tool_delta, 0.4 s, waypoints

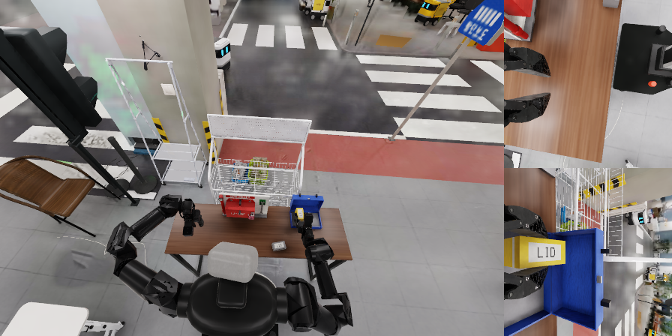R 341 1211 561, 5 51 86, 100 -1 -5, 45. L -322 1161 456, 0 100 0, -100 0 -8, 27. Camera 1357, 1 79 62, 100 -1 0

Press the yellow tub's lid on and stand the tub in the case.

R488500508500500500455 L500500500500500500501
